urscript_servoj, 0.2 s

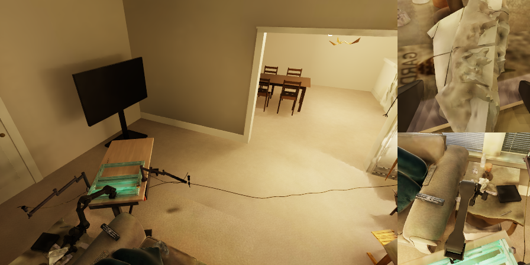R joints -31 159 73 58 17 9, 445 -321 115, 57 -68 -45, -77 -64 0, 85. Camera 1518 727 1856, -86 8 -51, 10 100 0
servoj([-0.5325, 2.7731, 1.2663, 1.0145, 0.3021, 0.1554])
rq_move(2)

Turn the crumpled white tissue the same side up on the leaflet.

servoj([-0.5325, 2.7731, 1.2656, 1.0148, 0.2997, 0.1550])
rq_move(19)
